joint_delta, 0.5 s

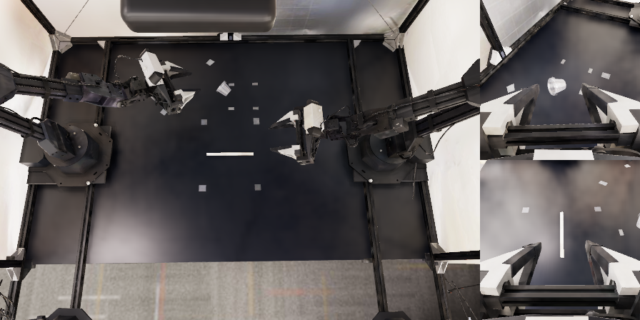R joints 0 -22 69 5 -22 -4, 5 -125 135, 1 90 -43, 100 -1 0, 57. L joints 25 -9 59 -1 -27 0, 175 103 146, 40 -83 -38, -90 -44 1, 57. Camera -311 -27 975, 29 0 -96, -1 -100 0

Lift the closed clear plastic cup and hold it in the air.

R505513501507497495501 L502553396488638357501
